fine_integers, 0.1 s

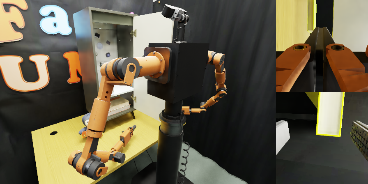R 378 -543 15, 89 40 -22, 20 9 98, 71. L 305 62 99, 43 -90 -1, 1 -1 100, 0. Camera -426 632 739, 72 -60 -34, -64 -77 0
37814,-54337,1507,11064,17041,13649,7057,30476,6226,9912,15549,3600,3422,0

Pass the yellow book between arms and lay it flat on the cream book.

37953,-54356,1693,11045,17098,13669,7260,27888,5734,8464,15671,2563,2584,0
